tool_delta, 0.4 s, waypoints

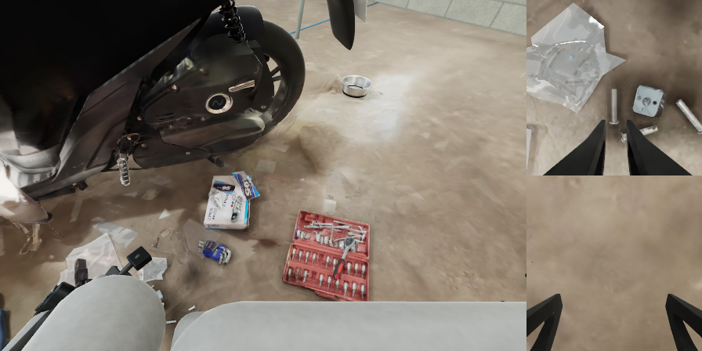R 552 641 153, 10 97 24, 94 -1 -34, 85. L -329 713 264, 25 91 32, 77 1 -64, 16. Base. Camera 752, 0 72 70, 100 0 0

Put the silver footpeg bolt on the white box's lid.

R500500500500500500501 L501497513500500500499 B500500500
